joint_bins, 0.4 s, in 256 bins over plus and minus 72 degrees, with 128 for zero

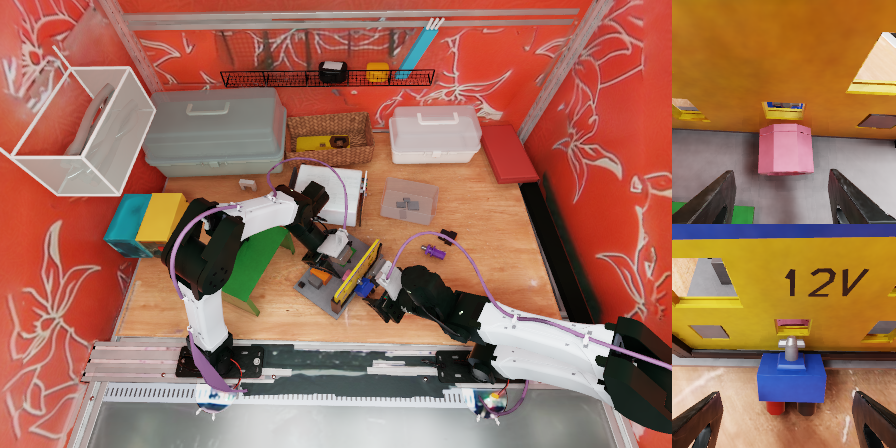R joints 56 57 17 2 0 1, 160 -61 65, 43 65 -62, 83 -56 -1, 69. L joints -32 110 70 -50 48 89, 219 20 60, -40 -63 -66, -85 52 1, 47. Camera -117 12 845, 51 3 -86, 2 -100 -2

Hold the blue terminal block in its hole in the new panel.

128 129 128 128 128 128 192 128 128 128 128 128 128 127
